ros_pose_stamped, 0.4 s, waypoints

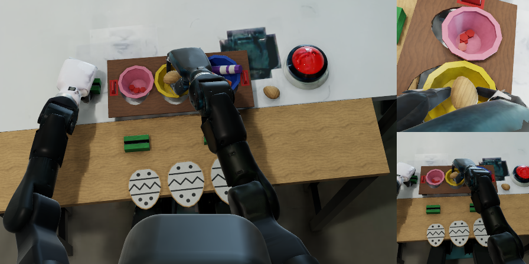R 618 70 68, -1 52 -85, 96 25 14, 30, tips -30 102 171, -36 153 184, -33 98 111, -53 109 113, -68 107 107. L 622 279 15, 0 17 -99, 98 -21 -4, 34, tips -26 126 119, -19 188 119, -5 129 78, 15 132 75, 29 136 74. Camera 20 3 1215, 37 0 -93, 0 -100 0
right_pose: {position: {x: 0.6184, y: 0.0698, z: 0.0676}, orientation: {x: -0.576, y: -0.771, z: -0.213, w: 0.167}}
right_gripper: {position: 0.0298}
right_thumb: {thumb_x: -0.0305, thumb_y: 0.1021, thumb_z: 0.1708}
right_index: {index_x: -0.0356, index_y: 0.1525, index_z: 0.1836}
right_middle: {middle_x: -0.0329, middle_y: 0.0979, middle_z: 0.1114}
right_ring: {ring_x: -0.0526, ring_y: 0.1093, ring_z: 0.1129}
right_little: {little_x: -0.0677, little_y: 0.1073, little_z: 0.1069}
left_pose: {position: {x: 0.6220, y: 0.2795, z: 0.0154}, orientation: {x: -0.777, y: -0.623, z: -0.054, w: 0.067}}
left_gripper: {position: 0.0336}
left_thumb: {thumb_x: -0.0262, thumb_y: 0.1261, thumb_z: 0.1189}
left_index: {index_x: -0.0195, index_y: 0.1884, index_z: 0.1194}
left_middle: {middle_x: -0.0049, middle_y: 0.1285, middle_z: 0.0778}
left_ring: {ring_x: 0.0147, ring_y: 0.1319, ring_z: 0.0748}
left_little: {little_x: 0.0288, little_y: 0.1355, little_z: 0.0737}

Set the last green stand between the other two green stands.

right_pose: {position: {x: 0.6191, y: 0.0658, z: 0.0638}, orientation: {x: -0.580, y: -0.770, z: -0.208, w: 0.167}}
right_gripper: {position: 0.0359}
right_thumb: {thumb_x: -0.0305, thumb_y: 0.1020, thumb_z: 0.1708}
right_index: {index_x: -0.0356, index_y: 0.1524, index_z: 0.1836}
left_pose: {position: {x: 0.6226, y: 0.2822, z: 0.0245}, orientation: {x: -0.777, y: -0.623, z: -0.058, w: 0.067}}
left_gripper: {position: 0.0000}
left_index: {index_x: -0.0195, index_y: 0.1883, index_z: 0.1194}
